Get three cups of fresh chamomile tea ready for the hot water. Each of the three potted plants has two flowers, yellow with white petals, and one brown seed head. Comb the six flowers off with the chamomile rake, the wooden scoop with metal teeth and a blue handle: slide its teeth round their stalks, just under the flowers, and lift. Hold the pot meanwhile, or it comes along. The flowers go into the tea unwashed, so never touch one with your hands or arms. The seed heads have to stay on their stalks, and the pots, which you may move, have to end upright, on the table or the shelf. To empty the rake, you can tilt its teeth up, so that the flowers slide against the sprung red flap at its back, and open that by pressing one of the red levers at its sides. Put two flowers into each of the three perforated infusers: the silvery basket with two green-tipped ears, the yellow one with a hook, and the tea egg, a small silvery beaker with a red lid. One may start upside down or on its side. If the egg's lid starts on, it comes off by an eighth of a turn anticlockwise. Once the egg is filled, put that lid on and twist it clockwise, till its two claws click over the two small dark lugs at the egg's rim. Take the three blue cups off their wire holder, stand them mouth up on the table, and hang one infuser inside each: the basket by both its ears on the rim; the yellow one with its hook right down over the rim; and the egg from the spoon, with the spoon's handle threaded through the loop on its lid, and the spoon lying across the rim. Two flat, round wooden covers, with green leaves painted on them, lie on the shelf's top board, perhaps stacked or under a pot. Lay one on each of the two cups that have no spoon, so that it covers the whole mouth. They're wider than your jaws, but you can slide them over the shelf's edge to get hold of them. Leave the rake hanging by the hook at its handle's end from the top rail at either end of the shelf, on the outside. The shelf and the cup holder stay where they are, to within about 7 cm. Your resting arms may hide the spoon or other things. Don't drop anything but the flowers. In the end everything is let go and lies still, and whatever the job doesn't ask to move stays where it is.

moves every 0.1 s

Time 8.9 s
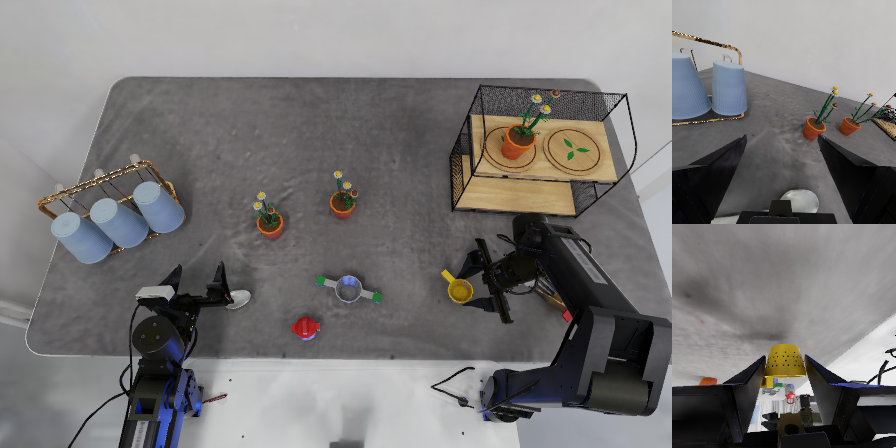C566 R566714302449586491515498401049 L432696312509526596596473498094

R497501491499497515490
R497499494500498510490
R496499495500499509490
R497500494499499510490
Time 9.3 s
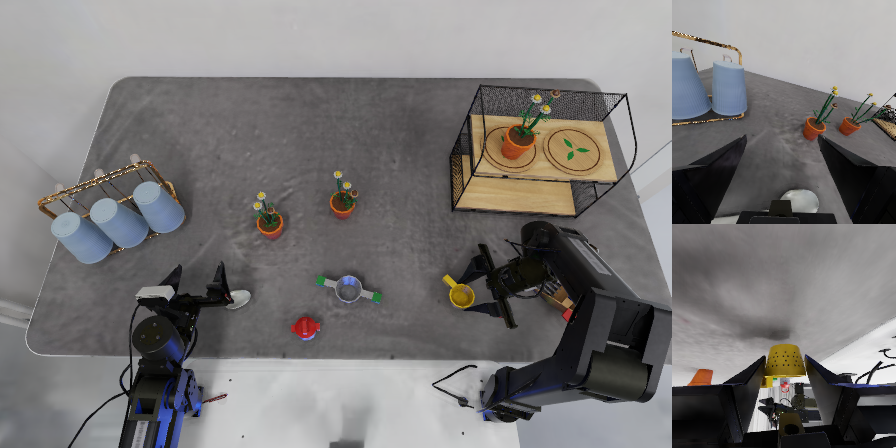C566 R566715299440579488517499402049 L432696312509526596596473498094

R498501493499499512490
R498500493499499512490
R497499495500499509490
R496498498500500506490
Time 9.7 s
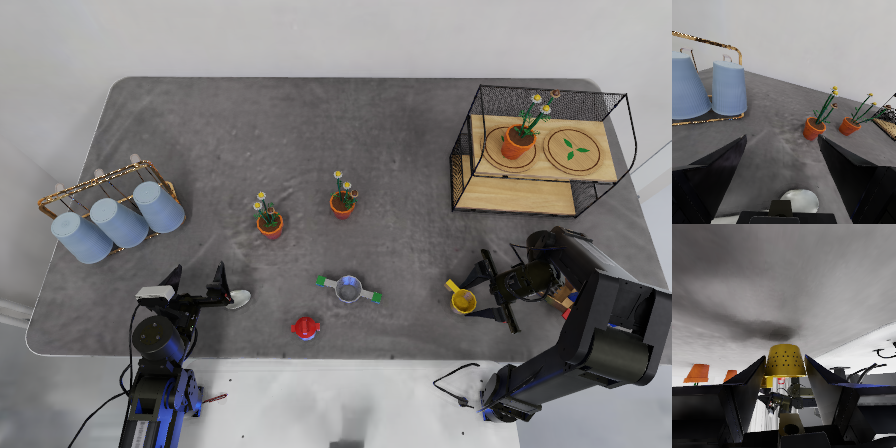C566 R566716297433573486519499402049 L432696312509526596596473498094

R496497500500501504490
R496497500
R497497500
R497497500
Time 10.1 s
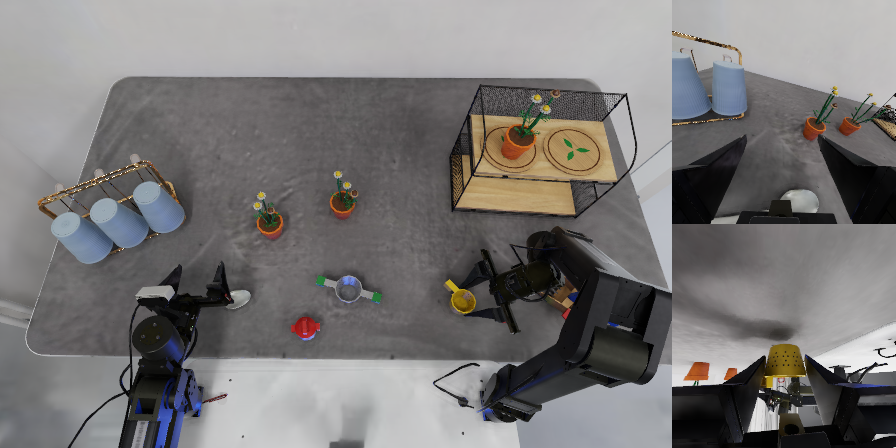C566 R566716297431571486519499402049 L432696312509526596596473498094

R498498500
hold
hold
hold
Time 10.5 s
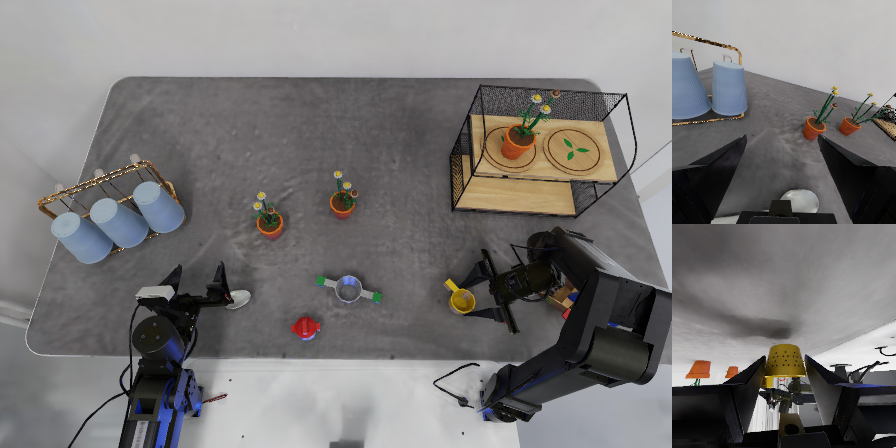C566 R565716297430571487518499402049 L432696312509526596596473498094

hold
R500503500
R500506500500500499490
R500507501
R501507501
R501508501501501499490
